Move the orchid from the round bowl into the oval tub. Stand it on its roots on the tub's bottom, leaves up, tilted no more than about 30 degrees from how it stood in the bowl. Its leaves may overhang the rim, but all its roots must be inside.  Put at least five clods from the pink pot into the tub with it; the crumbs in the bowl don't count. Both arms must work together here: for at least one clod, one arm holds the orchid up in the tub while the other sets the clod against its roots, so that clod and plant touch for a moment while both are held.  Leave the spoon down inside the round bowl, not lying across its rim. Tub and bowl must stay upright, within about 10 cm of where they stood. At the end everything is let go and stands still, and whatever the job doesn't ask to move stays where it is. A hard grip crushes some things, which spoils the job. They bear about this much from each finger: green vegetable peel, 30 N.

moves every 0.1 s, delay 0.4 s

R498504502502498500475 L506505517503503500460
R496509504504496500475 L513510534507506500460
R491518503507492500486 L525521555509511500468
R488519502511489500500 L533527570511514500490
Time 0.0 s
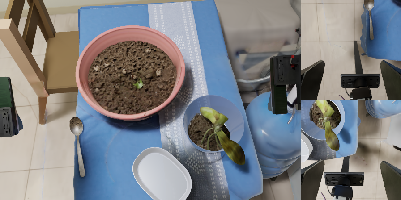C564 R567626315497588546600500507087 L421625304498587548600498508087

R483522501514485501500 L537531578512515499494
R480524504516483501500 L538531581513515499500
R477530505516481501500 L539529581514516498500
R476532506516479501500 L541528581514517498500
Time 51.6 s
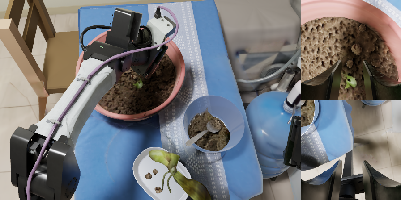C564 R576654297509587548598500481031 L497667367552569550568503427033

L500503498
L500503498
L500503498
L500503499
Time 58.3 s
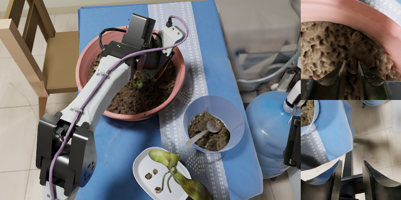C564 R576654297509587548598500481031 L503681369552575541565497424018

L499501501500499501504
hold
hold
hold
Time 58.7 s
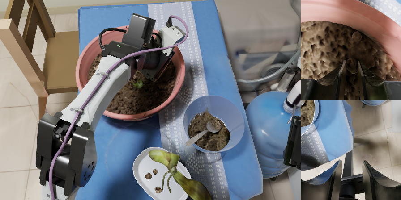C564 R576654297509587548598500481031 L503681369552575541565497424018

hold
L499487501503500499500
L499472501505500497500
L500456501509500496500
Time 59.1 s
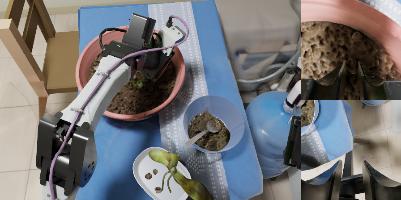C564 R576654297509587548598500481031 L503681369551575541565498424018

L500440501512499494500
L498429484514499493500
L498417469517499491500
L500417451516500490500
L504419446517500489500
L504433441514499490500
L502448437511498491500
L501462437509497492500
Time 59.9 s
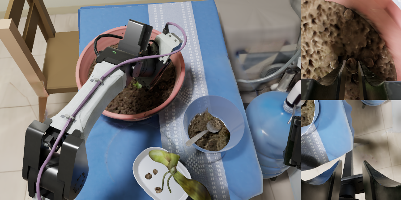C564 R576654297509587548598500481031 L499677359548578541566499425018

L500468437508497492500
L500476439508496492500
L501482440507496491500
L501493444506496492500
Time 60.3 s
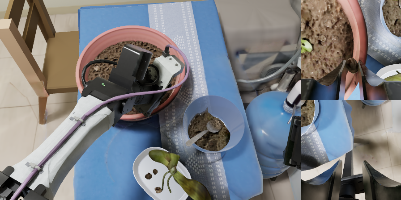C564 R576654297509587548598500481031 L499669334549577541565500424018

L501501448505495492500
L503508460502496496500
L504511470499496499500
L508507484500496499500
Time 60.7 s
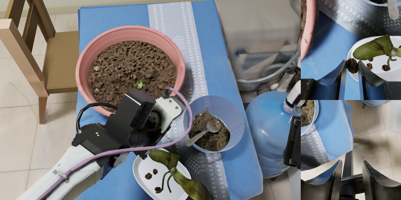C564 R576654297509587548598500481031 L497672309546580539565500424018

L507508488499497499500
L506503495500497498500
L507496500501498495500
L508489504503498493500
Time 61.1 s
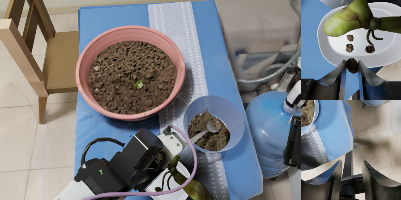C564 R576654297509587548598500481031 L495682292540585534564500424018

L508488504503498493500
L508488504503498493500
L508488504504499493500
L507499504501499497500
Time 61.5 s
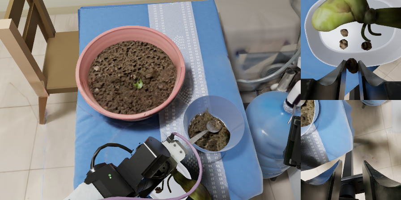C564 R576654297509587548598500481031 L495686289536588532565500424018

L507510503498499500500
L506517503496500503500
L505523502494500505500
L506518503495500504500
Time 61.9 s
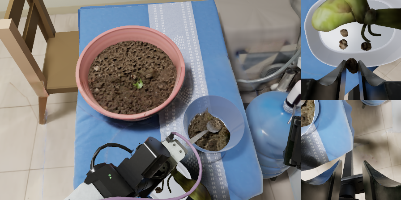C564 R576654297509587548598500481031 L495686289536588532566500425018

L508512505497500502500
L510503506
L509498506
L509495506
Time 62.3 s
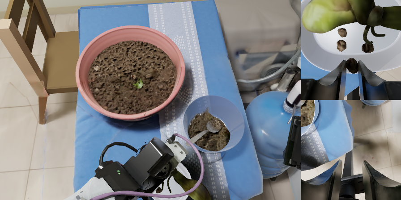C564 R576654297509587548598500481031 L494693288530592526567499426018

L509494506
L509494506
L509494506501501497500
L507495504
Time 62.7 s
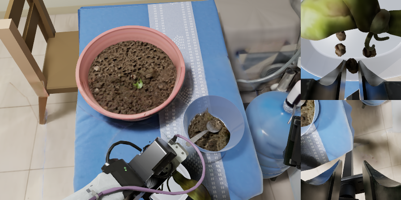C564 R576654297509587548598500481031 L494697288528593524567499426018

L504498502
L502499501
hold
hold
hold
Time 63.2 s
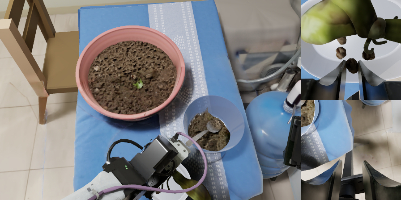C564 R576654297509587548598500481031 L496695290529592525567499426018

hold
hold
L500500500500500500515
L500500500500500500515
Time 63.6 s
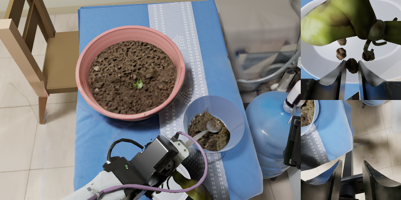C564 R576654297509587548598500481031 L496695290529592525567499426018

L500500500500500500511
hold
hold
hold
hold
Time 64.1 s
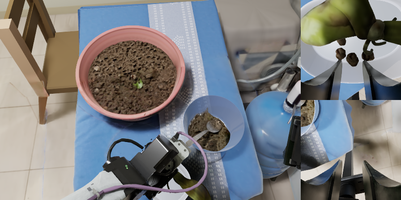C564 R576654297509587548598500481031 L496695290530592525567499426032

hold
L501484500505500495500
L502467501509500490500
L501445505515500484500
L499432507519500479500
L495439523515494484500
L493451540510488490500
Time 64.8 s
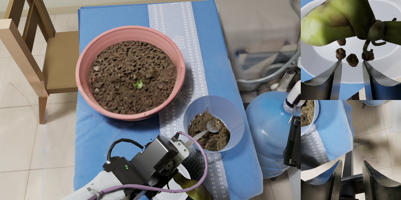C564 R576654297509587548598500481031 L497694290531591526567499426032

L494467561505483496500
L495474571502481499500
L493485574499480501500
L492491572498480502500
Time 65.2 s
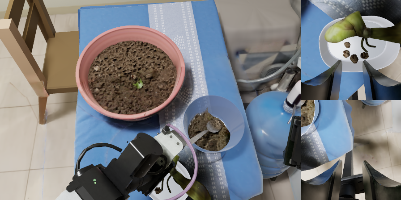C564 R576654297509587548598500481031 L498673295546577543569499428032

L490496572498483502500
L490499572498485502500
L489506571498486502500
L489512569497487502500
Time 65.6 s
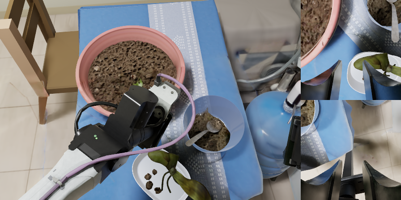C564 R576654297509587548598500481031 L498664320541573554581499441032

L490520558494490503500
L490525550492493504500
L491527536492495504500
L492526526493497504500
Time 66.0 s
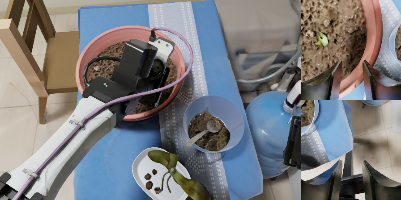C564 R576654297509587548598500481031 L497662347534572560588499453032

L493520510494498504500
L494512502495499503500
L494507496496500503500
L495505497497500502500
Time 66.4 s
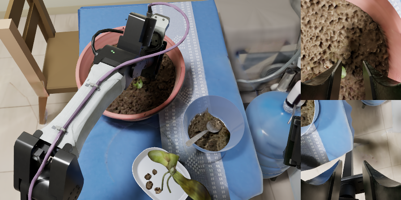C564 R576654297509587548598500481031 L495668366528574561591498459032

L495517497495500503500
L495527496493500504500
L495531497493500504500
L495530497493500504500
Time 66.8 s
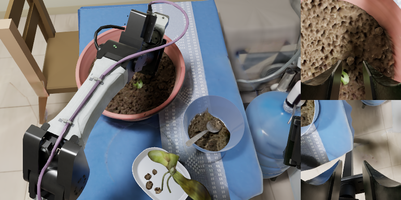C564 R576654297509587548598500481031 L495670368527576559592498460032

L495523497495500503500
L496519497496500503500
L496513498497500502500
L496511498497500502500
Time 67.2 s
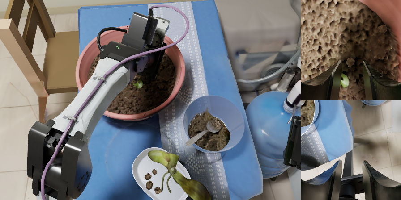C564 R576654297509587548598500481031 L495676368525579556592498460032

L496510498497500502500
L496509498498500502500
L496507498
L496506498
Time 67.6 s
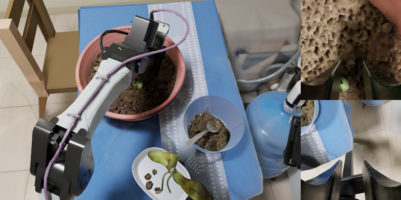C564 R576654297509587548598500481031 L495679368525581554592498460032

L496506498
L496506498
L497506498
L498506498
L499504498
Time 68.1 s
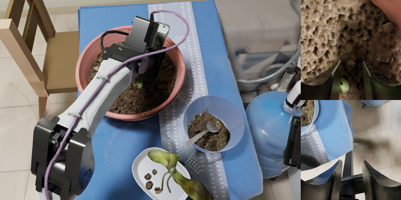C564 R576654297509587548598500481031 L494680368524581553592499460032

L499503498
L499502498
hold
hold
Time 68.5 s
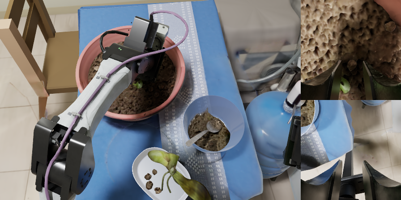C564 R576654297509587548598500481031 L494681368524582553592499460032

hold
L500500499500500500494
L500500499500500500494
L500500499500500500487
L500500499500500500487
L500500499499500500487
L500500498499500500490
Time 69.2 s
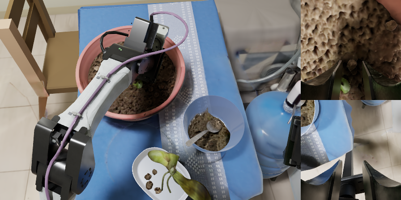C564 R576654297509587548598500481031 L494681367524582552592499460029

L499500498499500500492
L499500498499500500495
L499500498499500500495
L499500498499499500504
